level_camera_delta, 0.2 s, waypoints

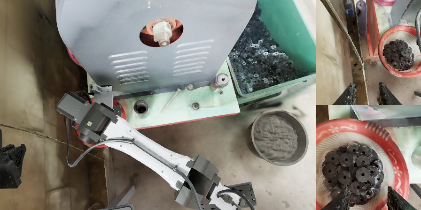R -168 661 137, -12 94 31, 99 9 11, 39. L -339 494 17, 0 77 64, 100 -1 2, 26. Camera 801, 0 97 25, 100 0 0

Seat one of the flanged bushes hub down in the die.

R495528496497503489499 L500500500500500500499
